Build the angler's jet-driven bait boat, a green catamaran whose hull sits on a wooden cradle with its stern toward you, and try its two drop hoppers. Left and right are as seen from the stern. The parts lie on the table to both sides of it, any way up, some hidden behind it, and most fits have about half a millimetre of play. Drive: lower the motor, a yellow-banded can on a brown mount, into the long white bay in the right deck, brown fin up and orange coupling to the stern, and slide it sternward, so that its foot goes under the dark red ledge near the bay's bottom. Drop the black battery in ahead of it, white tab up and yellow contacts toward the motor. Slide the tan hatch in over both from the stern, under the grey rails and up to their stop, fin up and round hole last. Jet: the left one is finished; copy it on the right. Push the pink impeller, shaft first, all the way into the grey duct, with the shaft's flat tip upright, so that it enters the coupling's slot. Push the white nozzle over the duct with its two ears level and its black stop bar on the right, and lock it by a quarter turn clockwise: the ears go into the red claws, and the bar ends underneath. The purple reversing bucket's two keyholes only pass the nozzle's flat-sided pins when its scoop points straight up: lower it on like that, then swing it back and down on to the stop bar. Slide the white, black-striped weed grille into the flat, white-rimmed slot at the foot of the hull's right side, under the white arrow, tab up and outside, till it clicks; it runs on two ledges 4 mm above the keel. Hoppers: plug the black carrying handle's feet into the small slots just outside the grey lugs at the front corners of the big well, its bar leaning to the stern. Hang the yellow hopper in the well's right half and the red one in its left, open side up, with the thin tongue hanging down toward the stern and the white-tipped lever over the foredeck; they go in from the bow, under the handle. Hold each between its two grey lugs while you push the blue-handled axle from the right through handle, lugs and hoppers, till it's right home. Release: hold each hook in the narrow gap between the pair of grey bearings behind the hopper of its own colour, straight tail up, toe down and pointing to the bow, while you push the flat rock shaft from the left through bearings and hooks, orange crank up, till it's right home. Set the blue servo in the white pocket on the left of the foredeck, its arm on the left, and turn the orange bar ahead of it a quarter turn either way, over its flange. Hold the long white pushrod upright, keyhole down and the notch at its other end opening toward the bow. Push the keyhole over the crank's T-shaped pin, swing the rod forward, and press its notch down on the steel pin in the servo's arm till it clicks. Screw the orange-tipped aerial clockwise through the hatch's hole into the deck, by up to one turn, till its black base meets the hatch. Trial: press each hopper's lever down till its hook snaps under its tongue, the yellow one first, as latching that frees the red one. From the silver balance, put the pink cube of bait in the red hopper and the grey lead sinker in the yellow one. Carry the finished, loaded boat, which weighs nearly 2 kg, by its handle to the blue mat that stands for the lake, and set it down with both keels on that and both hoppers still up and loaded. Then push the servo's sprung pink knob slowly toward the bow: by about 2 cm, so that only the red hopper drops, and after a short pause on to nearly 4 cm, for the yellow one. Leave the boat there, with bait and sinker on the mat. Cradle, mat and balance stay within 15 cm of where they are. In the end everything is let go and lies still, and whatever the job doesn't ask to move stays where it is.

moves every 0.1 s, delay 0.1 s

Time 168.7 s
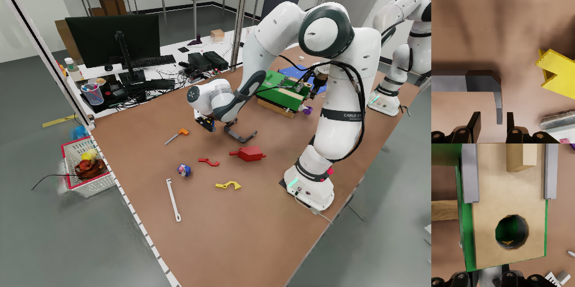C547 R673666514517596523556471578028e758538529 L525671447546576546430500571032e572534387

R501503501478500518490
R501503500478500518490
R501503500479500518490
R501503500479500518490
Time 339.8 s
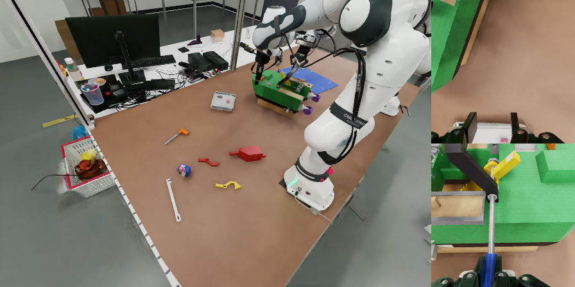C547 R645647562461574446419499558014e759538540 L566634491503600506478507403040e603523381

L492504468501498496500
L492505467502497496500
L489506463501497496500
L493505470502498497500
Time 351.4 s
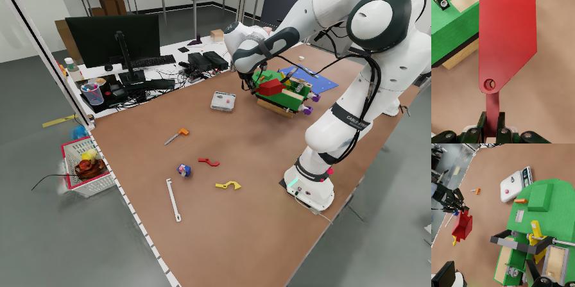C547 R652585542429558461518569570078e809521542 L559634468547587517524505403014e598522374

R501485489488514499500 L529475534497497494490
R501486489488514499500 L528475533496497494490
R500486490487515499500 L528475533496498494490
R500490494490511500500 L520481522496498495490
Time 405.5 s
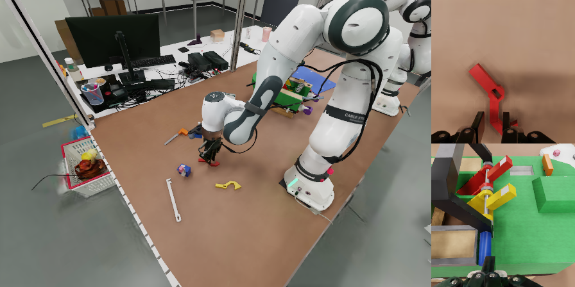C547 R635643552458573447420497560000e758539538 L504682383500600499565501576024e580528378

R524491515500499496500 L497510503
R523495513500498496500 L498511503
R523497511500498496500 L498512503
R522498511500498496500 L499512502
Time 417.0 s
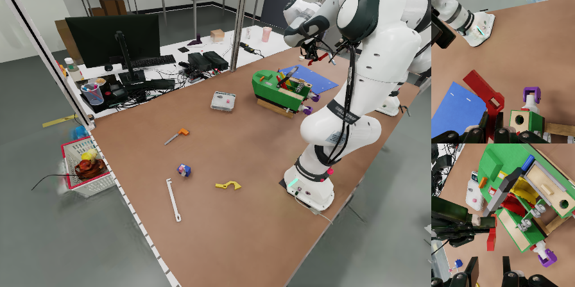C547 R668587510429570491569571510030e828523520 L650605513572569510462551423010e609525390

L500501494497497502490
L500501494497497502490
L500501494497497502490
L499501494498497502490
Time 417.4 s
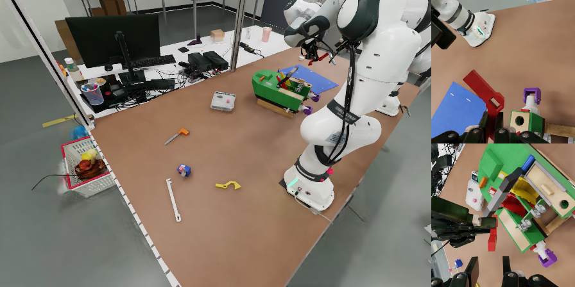C547 R668587510429570491569571511030e828523520 L651605513572569510462550422010e609525389

L498501495
L497501496
L497501497
L497501499
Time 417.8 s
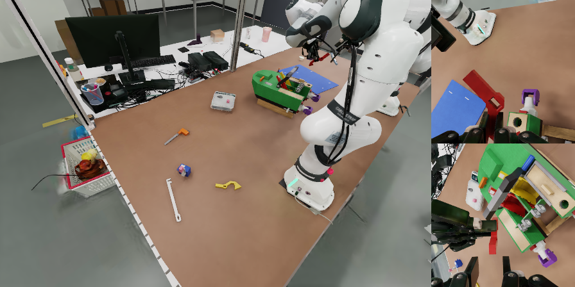C547 R668587510429570491569571511030e828523520 L651605512571570511464549420010e609525388

L498502500
L499501501
hold
hold
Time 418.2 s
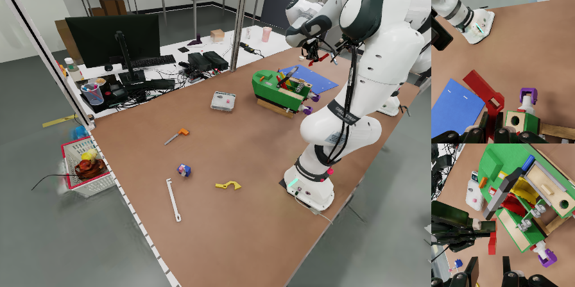C547 R668587510429570491569571511030e827523520 L650605511570571510464548420010e609525387

hold
R490509499
R483516498
R479518498
R476518498
R476516498
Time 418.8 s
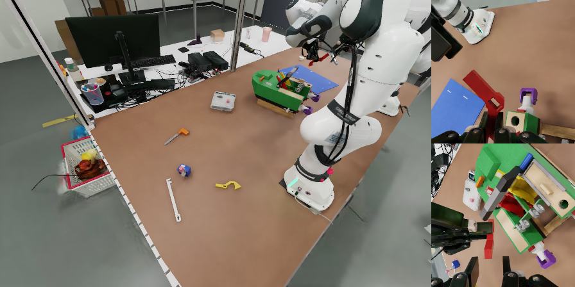C547 R666591510430571491570570511030e824523521 L650605511570571510463548420010e609525387

R478513498
R481511498
R484508498
R487506498
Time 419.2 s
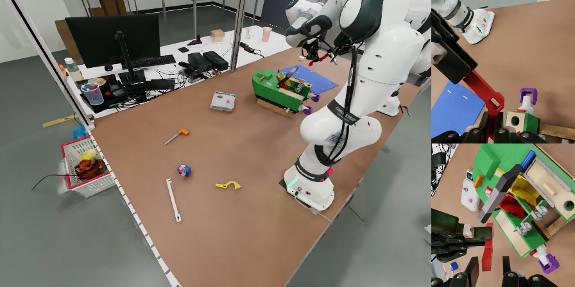C547 R661595509431572491571570511030e817522522 L650605511570571510463548420010e609525387

R488505498
R488505498
R488505499
R490504499
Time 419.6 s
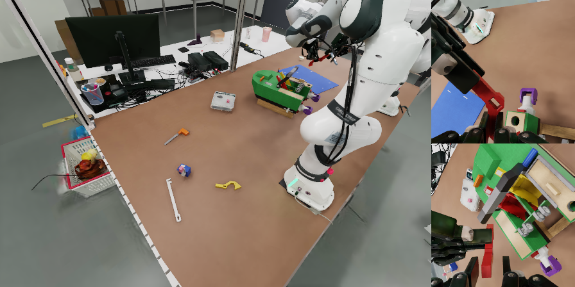C547 R658597509431572491571570511030e813521522 L650605511570571510463548420010e609525387

R492503499
R494501499
R495500499
R496499499
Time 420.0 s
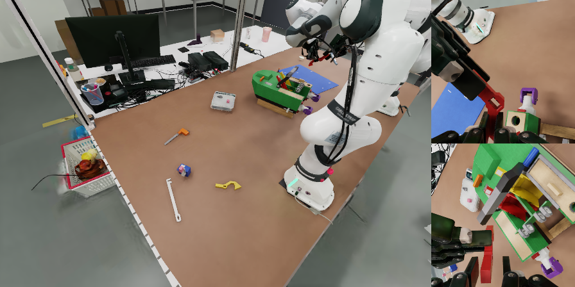C547 R657599509431572491571570511030e811521523 L650605512570571511463548420010e609525387

R497499499
R497500499
hold
hold
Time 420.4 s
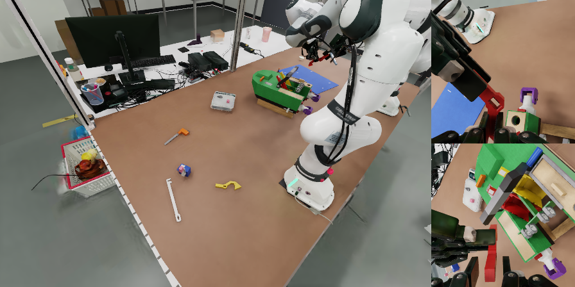C547 R656598509430570491569571511030e810521523 L650605512570571510463548420010e609525388

hold
hold
hold
hold
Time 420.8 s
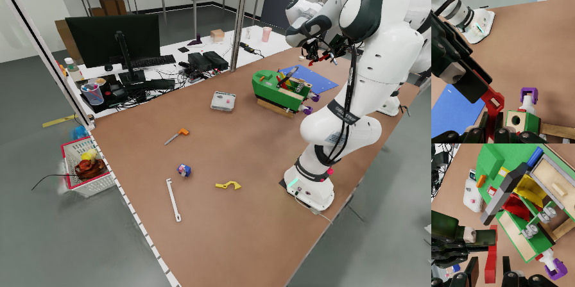C547 R656598509429570491569571511030e810521523 L650605512570571510463548420010e609525388

hold
hold
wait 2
R502499500500499500470
R502500500500499500470
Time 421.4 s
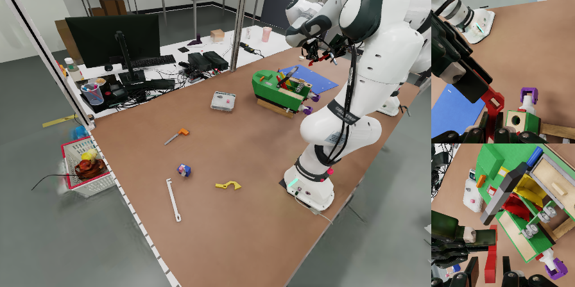C547 R656598509429570491569571510029e810521523 L650605512570571510463548420010e609525388

R502500500500499500472
R502499500500499500483
R501499500500499500490
R501499500500499500490
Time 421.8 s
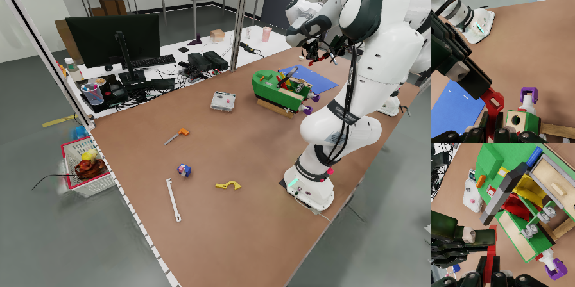C547 R656599509429570491569571510010e810521523 L650605512570571511463548420010e609525388

R501499500500499500490
hold
hold
hold
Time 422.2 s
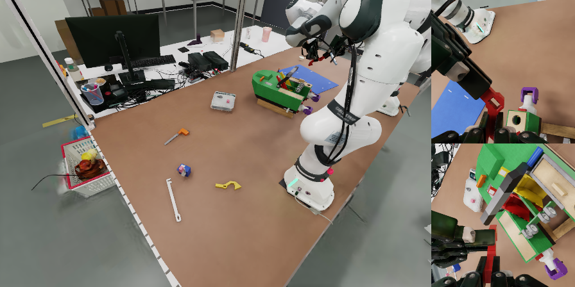C547 R656598509429570491569571511010e810521523 L650605512570571511463548420010e609525388

hold
hold
hold
hold
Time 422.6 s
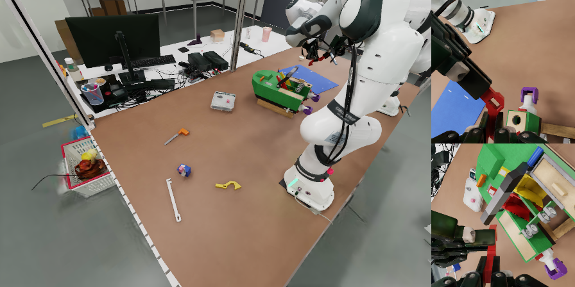C547 R656598509429570490569571511010e810521523 L650605512570571511463548420010e609525388

hold
L500501499499500500516
L500501499499500500516
L491492498499500500516
L481482497500500500508
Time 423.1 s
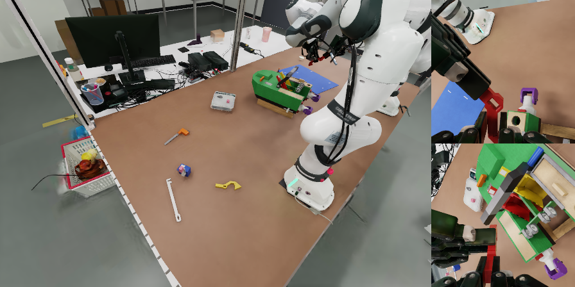C547 R656598509429570490569571511010e810521523 L650605512570571510463548420022e609525388

L472473497500500500538
L467465497500499500538
L461466492497496505536
L458470488493493510526
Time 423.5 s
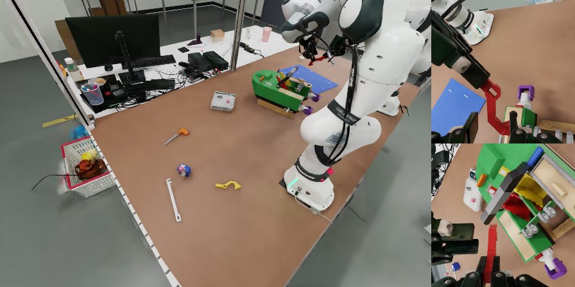C547 R656598509429570490569571511010e810521523 L643600511570571509463548420042e608524386

L470478489493492509517
R499502497504496499490 L470484486492490510508
R498503494509492499490 L468491482490489511500
R497503493510491499490 L469494482491489510500
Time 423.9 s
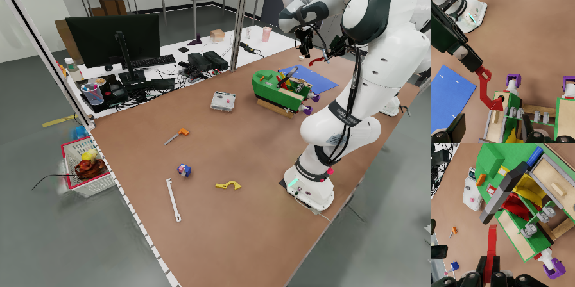C547 R656599509430570490569571512010e810521523 L634595507564577509463541417064e607523382

R495502493512489499490 L465496479491488511500
R494501496514487498490 L462499476491487512500
R493500498513488498490 L465500474492488511500
R492500498514487498490 L464501472492487511500
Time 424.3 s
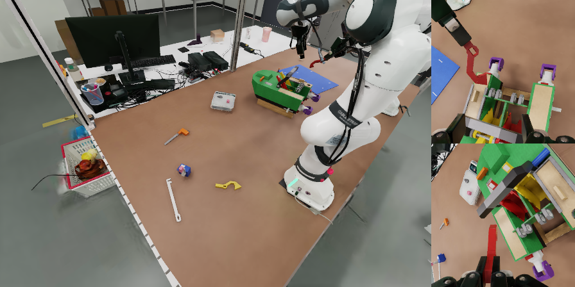C547 R657600506432573490568567529010e810521523 L622596502552585507467527410064e607522378

R492500498514486498490 L464503470493486511500
R492501497513487498490 L465504471493487511500
R492501497513486498490 L464505470494486512500
R491502498514486498490 L463506469494486512500
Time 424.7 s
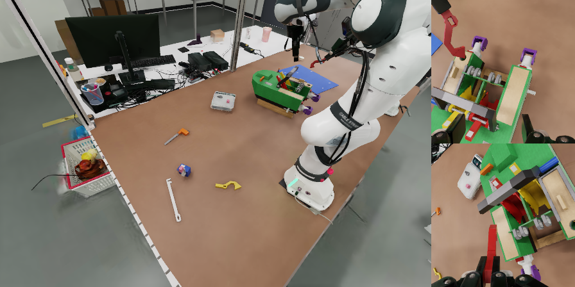C547 R657599505435575491565561545010e810521523 L611598494541591505473517405064e607521373

R491502498513486498490 L465506470495486512500
R490503498513485498490 L465506470496486512500
R490503497513485498490 L464507471497486513500
R490503498513485498490 L465507473498486513500
